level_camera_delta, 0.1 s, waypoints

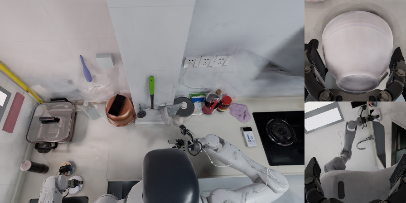R 86 1026 228, -98 21 0, 20 95 -26, 120. L -549 1288 33, 0 100 1, 97 -1 24, 106. Camera 1307, -1 89 46, 100 1 0

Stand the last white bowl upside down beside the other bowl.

R500500500500500500501 L501486499500500500514
